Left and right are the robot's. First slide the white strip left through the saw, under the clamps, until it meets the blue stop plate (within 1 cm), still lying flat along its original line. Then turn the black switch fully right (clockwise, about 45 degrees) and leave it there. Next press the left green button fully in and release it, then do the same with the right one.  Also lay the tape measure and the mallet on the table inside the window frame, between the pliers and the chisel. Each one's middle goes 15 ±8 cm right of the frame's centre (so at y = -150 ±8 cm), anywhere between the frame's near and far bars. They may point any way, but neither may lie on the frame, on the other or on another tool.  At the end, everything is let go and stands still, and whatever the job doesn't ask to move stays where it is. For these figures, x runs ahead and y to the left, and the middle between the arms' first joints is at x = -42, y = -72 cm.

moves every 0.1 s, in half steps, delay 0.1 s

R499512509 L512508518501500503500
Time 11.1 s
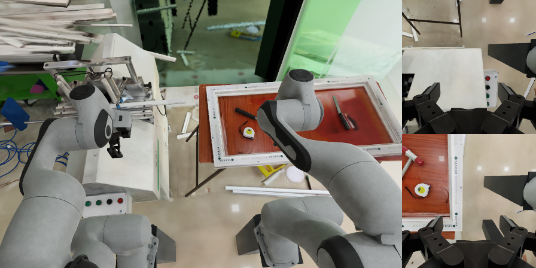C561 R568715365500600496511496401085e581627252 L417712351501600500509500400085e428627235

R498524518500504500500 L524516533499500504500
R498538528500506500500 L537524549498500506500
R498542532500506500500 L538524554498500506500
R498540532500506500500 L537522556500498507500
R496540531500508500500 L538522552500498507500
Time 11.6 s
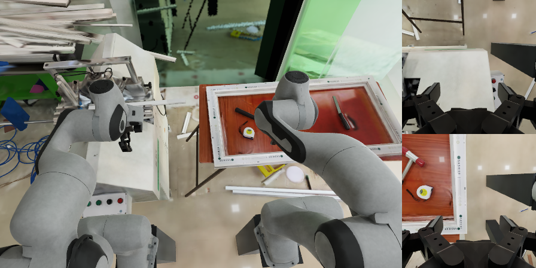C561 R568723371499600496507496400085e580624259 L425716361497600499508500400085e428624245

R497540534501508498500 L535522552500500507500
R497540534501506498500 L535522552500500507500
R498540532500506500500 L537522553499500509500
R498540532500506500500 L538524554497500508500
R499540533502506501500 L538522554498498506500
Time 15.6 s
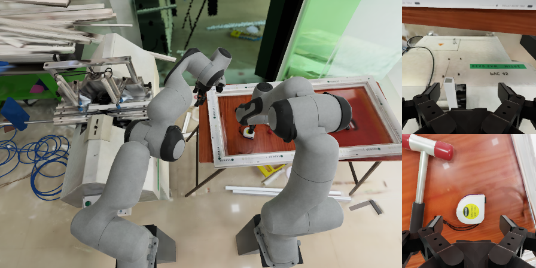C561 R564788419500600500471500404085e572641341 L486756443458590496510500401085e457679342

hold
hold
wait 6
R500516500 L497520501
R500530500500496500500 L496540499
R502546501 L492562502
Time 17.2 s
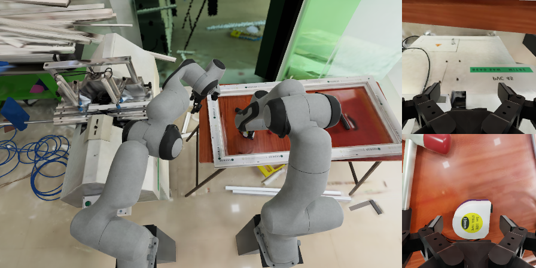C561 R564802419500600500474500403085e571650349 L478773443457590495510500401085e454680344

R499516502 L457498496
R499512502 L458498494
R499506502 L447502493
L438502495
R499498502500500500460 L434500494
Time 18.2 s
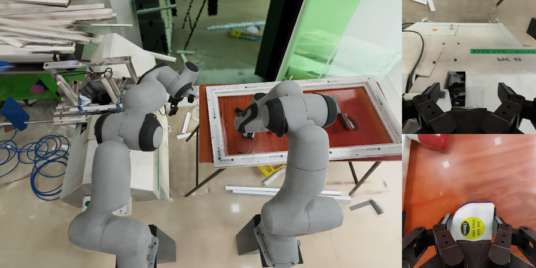C561 R564805420500600500474500403057e571653351 L448773440457590495511500401085e439663341

R500498500500500500460 L437502494
R500498500500500500460 L438502495
R500492500 L437500494
R500484500 L437500494
R501462498 L437500494
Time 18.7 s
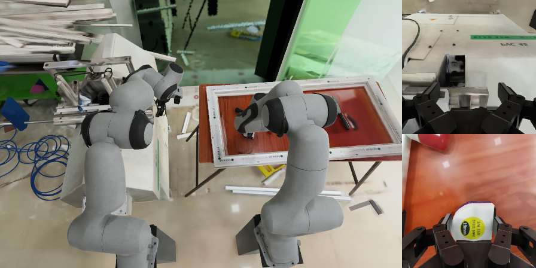C561 R564805420500600500474500403057e571652350 L430773438458590495511500401085e432658339

R499444497 L438500495
R499432497 L438500495
R498432499 L438500495
R500452500 L437500494
R499468497 L437500494
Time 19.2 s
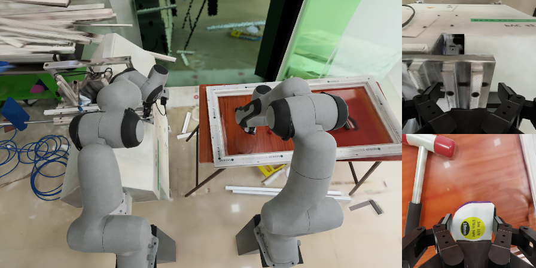C561 R564791420500600500474500403057e571644343 L413773436458590495511500401085e426655337

R499488497 L437500494
R500496500 L443500496
R500498500 L467502499
L476502501
L476500501
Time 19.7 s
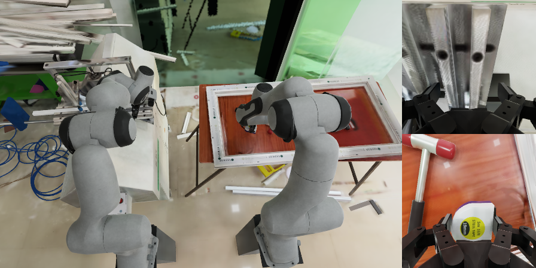C561 R564788420500600500474500403057e572642341 L398773435458591495511500401085e421653336

L467500499
L474500499
L486500500
L492500502
L487500501
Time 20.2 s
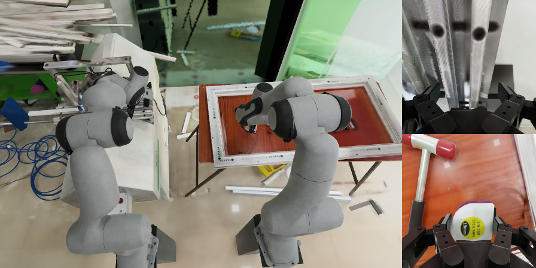C561 R564788420500600500474500403057e572642341 L393773434458591495511500401085e419653336

L486500500
L486500500
L487500501
L493500503
hold
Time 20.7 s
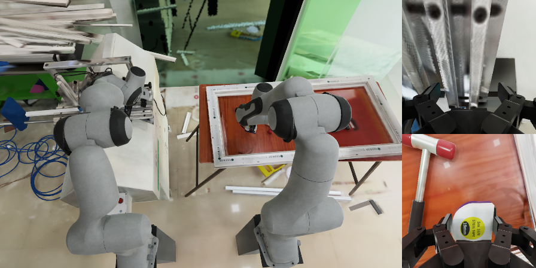C561 R564788420500600500474500403057e572641341 L389773434458591495511500401085e418653336

hold
hold
hold
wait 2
R517500499500496500490 L519484501
R534500499500492500490 L535466502
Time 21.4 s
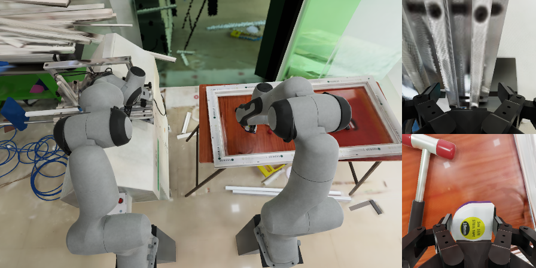C561 R564788420500600500475500403057e573641341 L390772434458591496510500401085e418650333

R552500498500490500490 L536450478509500501500
R557500497500490500490 L524448456522500500500
R554500498500488500490 L508454438529502500500
R553500497500488500490 L504458440529502500500
R550500497500490500490 L497454450529500500500
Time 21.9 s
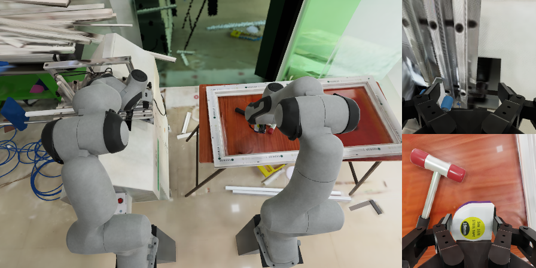C561 R579788419500600500485500401057e578641341 L396759425457590513510518402085e420638321

R545500497500490500490 L488452453529500500500
R532500499502492501490 L482460459523502501500
R537500498502492501490 L469466470523502501474
R547500498500488500490 L457468481526500501474
R558500496500488500490 L441466485529500500477
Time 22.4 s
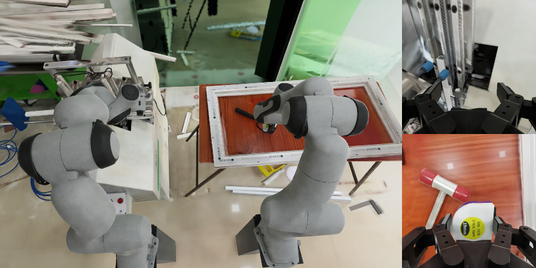C561 R590788419500600500494500400057e583641341 L390749418457584534509541409074e420628307

R557500497500488500490 L439468483526502501486
R552502501500488500490 L440474489523502501495
R552502501500488500490 L438480492522500500500
R555504501500488500490 L435486493512500501500
R556504499500488500490 L434492494
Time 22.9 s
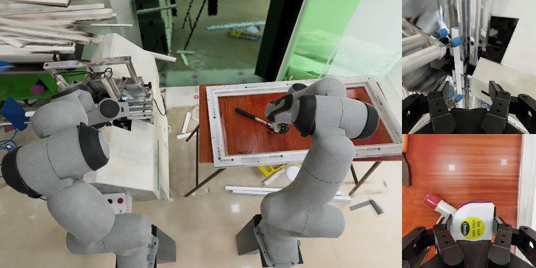C561 R606788418500600500505500400057e590642340 L373742414457576550508558419060e415627302

R553504499500488500490 L433498499
R552502501499488502490 L433500499
R553502499499488502490 L432502498
R557502502502488501490 L433502499
R555504501502488501490 L434502502
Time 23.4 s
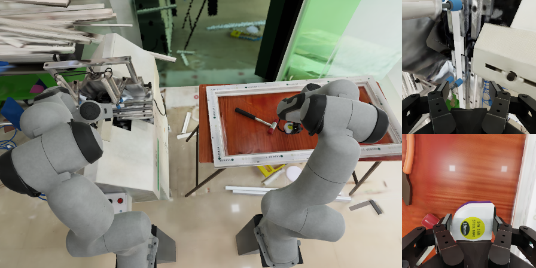C561 R621787418500600500516500401057e597643340 L355742413457576549509558419060e410629305

R553504499500488500490 L432502501
R555504501500488500490 L432502501
R555502501500488500490 L432502501
R555504501500488500490 L433504503
R555504501500488500490 L433506503
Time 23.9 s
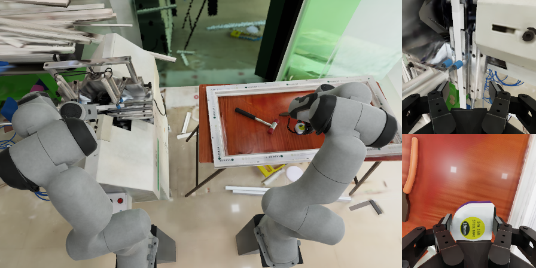C561 R635788417500600500527500404057e603645339 L337743412457576549508558419060e403633309

R554504502500488500490 L433506506
R555504501499490502490 L432508508
R556504499500490500490 L433510511
R555506501502488501490 L435512512
R555508501500488500490 L435512514
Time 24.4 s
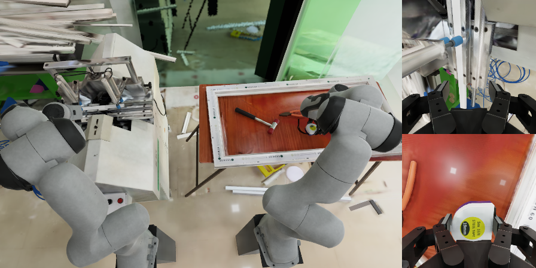C561 R650788416500600500538500407057e610649339 L320746414457576549508558419060e392639311

R555508501500488500490 L434512516
R557508502500488500490 L435516519
R555508501500488500490 L436518520
R555510501499488502490 L438520521
R555510501500488500490 L437518523
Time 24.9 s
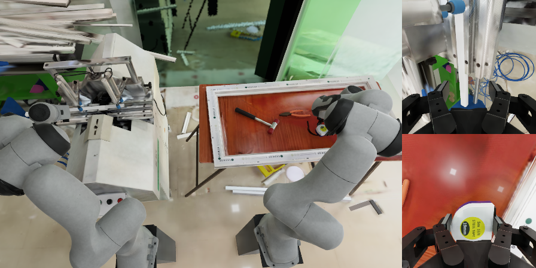C561 R665789416500600500548500412057e617653338 L303750417457576549508558419060e379648311

R555512501502488501490 L438520524
R552512501502490501490 L443520524
R532510502499494502490 L465512517
R525506502500494500490 L471508514
R522506503500494500490 L474508514
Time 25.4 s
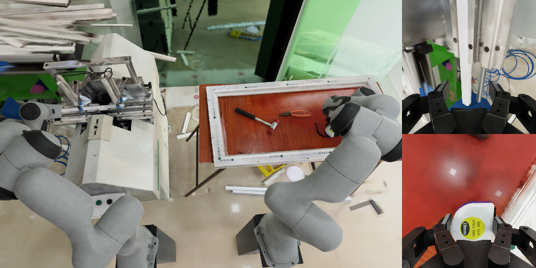C561 R675791416500600500554500416057e622658338 L292754422458576550508558419060e370657311

R529508500500496500490 L468512515
R527510499500496500490 L473512511
R513506502 L484506506
R508504503500498500490 L487502506
R512504501 L488504507
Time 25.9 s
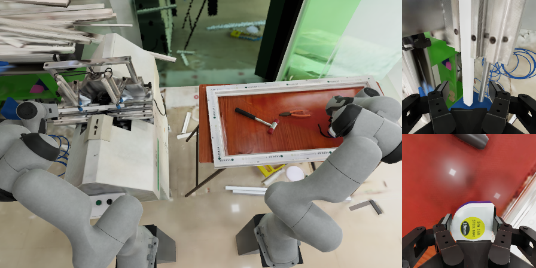C561 R680792416500600500558500418057e625661338 L286757424457576549508558419060e366663311

R514506500500498500490 L486506507
R513506499500496500490 L484506506
R512506501 L485504504
R509504501 L489504505
R506504502 L495502504
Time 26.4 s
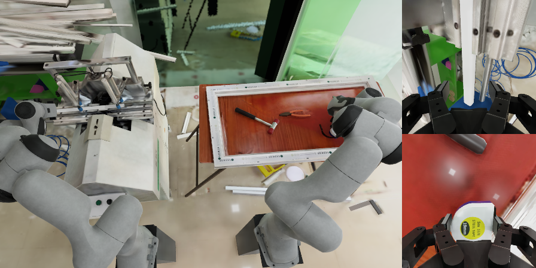C561 R683793416500600499559500419057e626662338 L283758425457576549508558419060e364666312

L499500502
hold
hold
hold
hold
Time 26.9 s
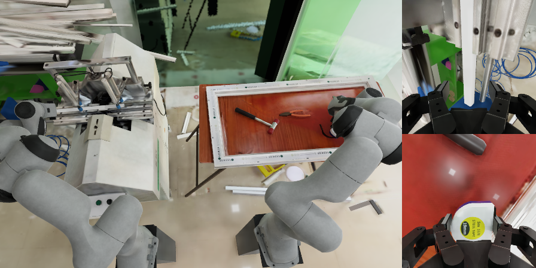C561 R683793416500600499559500420057e626663338 L282758426457576549508558419060e364666312

hold
hold
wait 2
R500522500 L491516511
R500546500 L482532519
R502558501 L473548533
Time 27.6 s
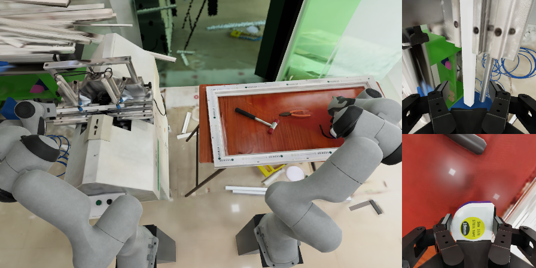C561 R683797416499600499559500419057e627665339 L281761427458576549509557418060e363670313

R504550501 L471552536
R504524501 L471544533
R502512501 L476536529
R500508500 L485522519
R500508500 L489512512
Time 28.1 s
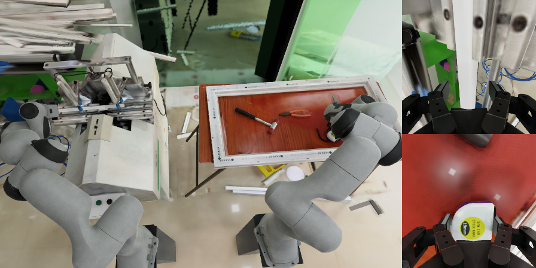C561 R683805416499600500559500419057e629670341 L275772434458576549509558419060e361685317

R503504499 L495502504
R503504499
R503504499500498500526 L502502501502500501460
R500504500500498500526 L502502501502500501460
R500496500500500500526 L502502501500500500460
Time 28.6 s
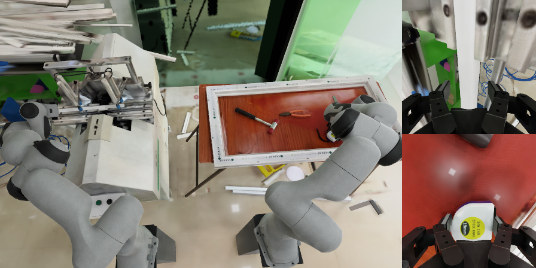C561 R683805416499600500560500420061e629670341 L275772434457576550508558419053e361687318

R500488500500500500520 L500500500500500500460
R500458500500502500511 L497498501500500500461
R498434496 L497500501500500500470
R495440497 L497500501500500500475
R476452501500510500500 L487500498500500500475
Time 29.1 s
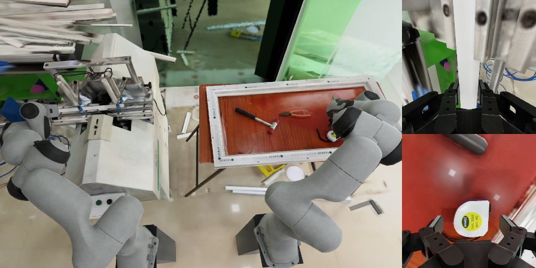C561 R684796416500600500559500419084e627666339 L275772434457576549509558419026e361688318

R460460507500520500500 L475500498500500500475
R465466506500514500500 L478500497
R460474507500512500466 L479500498
R451492506500518500466 L477500499
R430498511500520500469 L475500498
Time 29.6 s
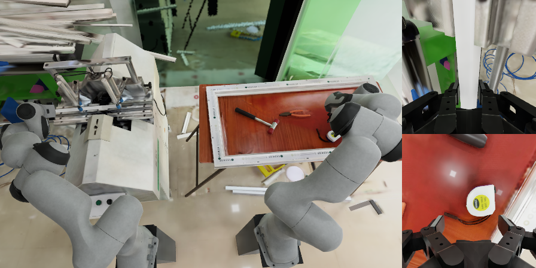C561 R676788418500600500547500412076e621657338 L270772434457576549508558419026e360691318

R427492516500520500479 L484502499
R437496511500522500489 L494500501
R441502509500522500500 L493500500
R435504512500520500500 L491500499
R432500515500520500500 L491500499
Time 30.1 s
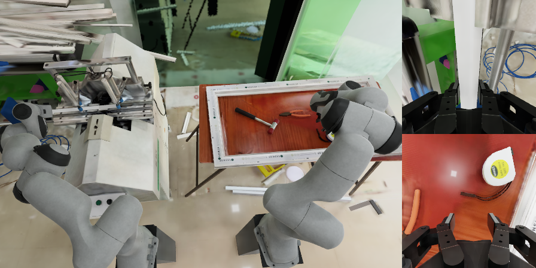C561 R656788423499600500527500404050e612653341 L266772433457576549508558419026e359695317

R435498514499520497500 L493500500
R437500511498520499500 L493500500
R435500512500520500500 L493500500
R436500513500520500500 L494500498
R437500511501520498500 L495500497500500500530
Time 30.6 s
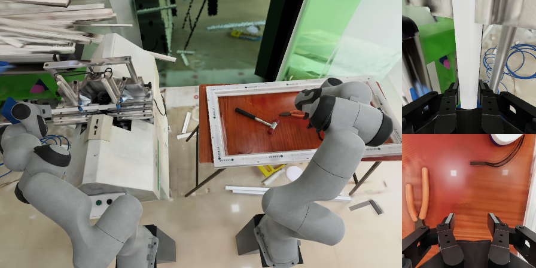C561 R639788427500600500508500400050e604651344 L266772434458576550509558419026e359696317

R436500513500520500500 L495500497500500500530
R436500513500522500500 L498498496500500500530
R439500512500522500500 L503498499500500500522
R436500513500520500500 L518480491500500500514
R435500512500520500500 L526460476500500500505
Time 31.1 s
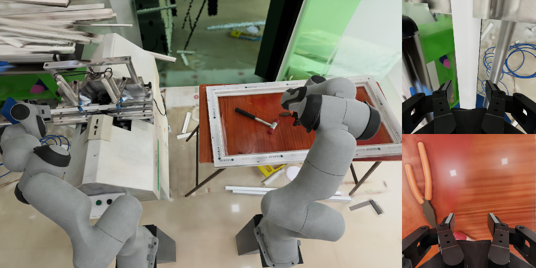C561 R621789432499600500488500401050e596650347 L266771433457576550508558419055e359692316

R437500511501520498500 L532450463496506502500
R437500511501520498500 L533454462492514504500
R436500513500520500500 L531468468487522508500
R438500514498520499500 L528474473485528512500
R440500515498522499500 L525472473485528512500
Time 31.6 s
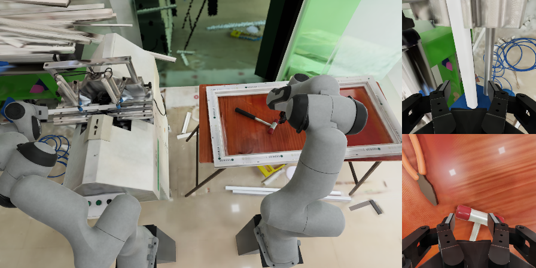C561 R604789436500600500470500405050e587650349 L272760425459577549492551414056e358676309

R442502514500520500500 L524474475486526510500
R464502507500512500500 L517484482489516505500
R475502505500510500500 L514488486492512504500
R477502506500510500500 L517490489491514506500
R467502509500508500500 L516486487492514504500
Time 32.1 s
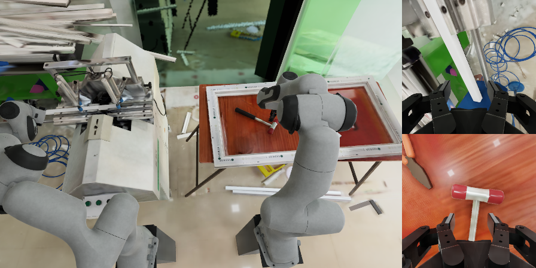C561 R593789438500600500458500409050e582651350 L275755421462578549473541413056e358669304

R471500507500508500500 L512486486493512503500
R486500503500506500500 L509494489496508502500
R492500502498504499500 L512498493496506502500
R489502502498504499500 L509496497496506502500
R485502504500506500500 L508492496496506502500
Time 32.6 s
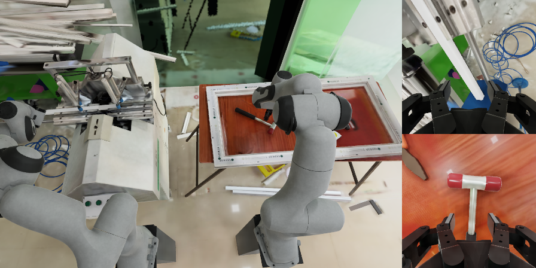C561 R588789439500600500453500412050e579651350 L276753419463579548466537413056e358666301

R486502503 L507494493496506502500
R489500502500504500500 L510496492
R492500502 L509498494499502502500
R496500499 L507498497
L506500499
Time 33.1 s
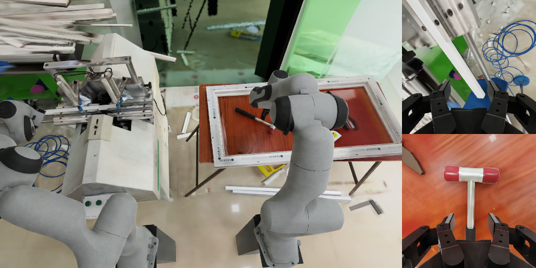C561 R585789440500600500451500413050e577652351 L277752418463580548462534414056e359665300

L504500498
L504500498
hold
hold
hold
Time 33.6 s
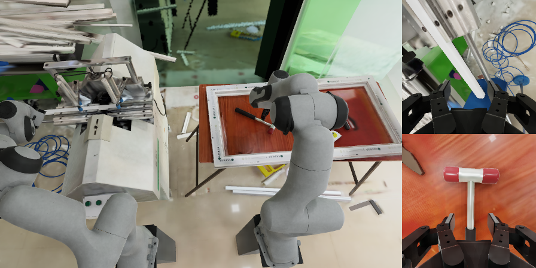C561 R585789440500600500450500413050e577652351 L278752418463579548462534414056e359664300

hold
hold
R500516500 L509504479497506498474
R499532502 L517508461495510497474
R498548503 L525510440496512495477
R497552505 L528510437496514495486
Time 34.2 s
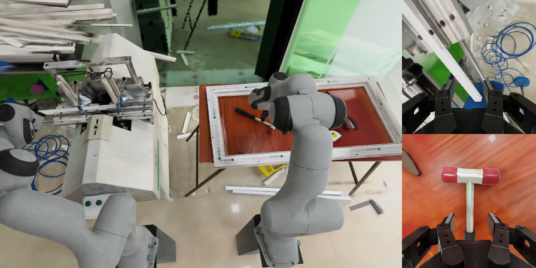C561 R585794440500600500450500413050e577654352 L280753412466581548459533415040e358662296

R498546503 L531512439494514494495
R499544504 L528510440494514494500
R499536504 L528510440495514497500
R499528504 L529510438496514495500
R498516503 L528510440496514495500
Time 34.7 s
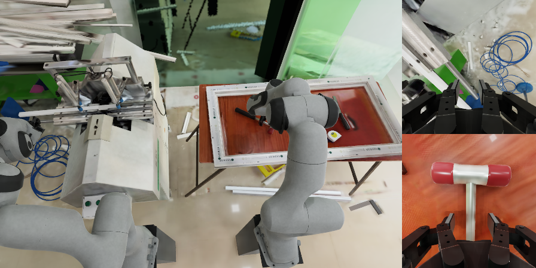C561 R585806440501600500450500413050e577662357 L287757394475585547449530420030e358656281

R498512503 L527508438494514494500
R498508503 L528510440493514496500
R501504503 L530508441494514494500
R501500503502502501460 L528508440496514495500
R501500503502502501460 L527508438496514495500
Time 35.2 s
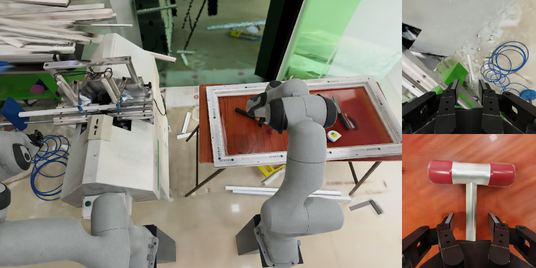C561 R585807440500600500450500413047e577663358 L294760378485588545440528425030e360653267

R499500502500502500460 L527510438495514497500
R498500499499500502463 L529510442493514496500
R500500500500500500472 L527506441494514494500
R502500501500500500482 L527506441496514495500
R500500500500500500485 L527508438496514495500
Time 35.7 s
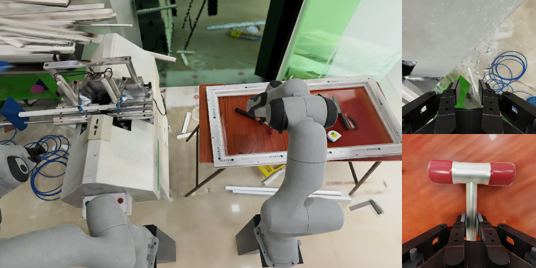C561 R585807440500600500450500414015e577663358 L300763363492590542433526431030e362651255

R500498500500500500485 L528510440496514495500
R500486500500500500485 L527508441496514495500
R500474500 L524508442496514495500
R500448500 L529510442496514495500
R500432500 L529510445496514495500
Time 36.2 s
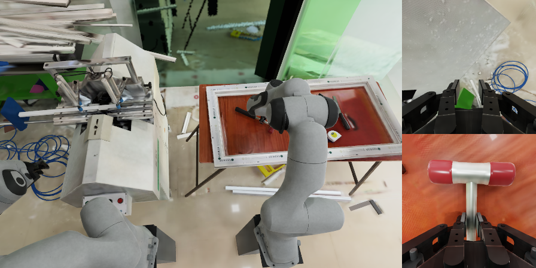C561 R585803440500600500450500413015e577660356 L308766344502593537425526439030e368650243

R499424497 L531510446496514495500
R501428496 L532512445496514495500
R501448496 L534512446495514497500
R499464497 L535514447495514497500
R498484499 L538516451496512499500
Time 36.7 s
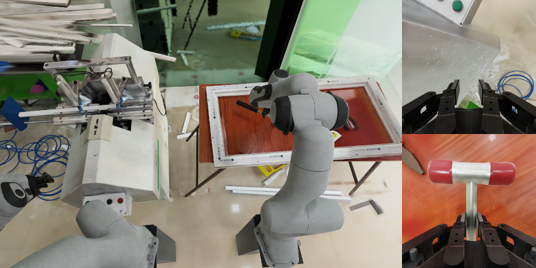C561 R585787440500600500450500413015e577651350 L317771329509594532419526447030e374649235

R498494499 L538516453497510501500
L543520457499508504500
L544522459500508507500e528496473
R500496500 L549526466499508509500e522496481
R500496500 L549530473500508507500
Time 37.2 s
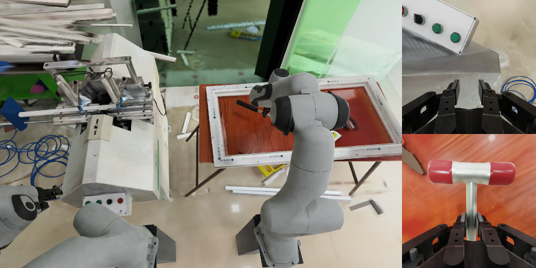C561 R585787440500600500450500413015e577651350 L329777318509595529414522454030e380646231

L552532484500506507500
L552532487499506509500
L555532493499508509500
L554532495497508508500
L554530498497506508500
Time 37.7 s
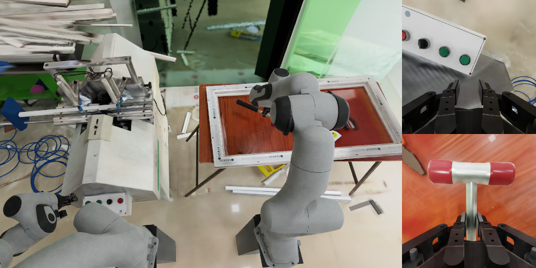C561 R585787440500600500450500413015e577650350 L344786314505596527410516460030e380642236

L554528498499506509500
L558524503
L558524503
L556522506
L550520507e477522492
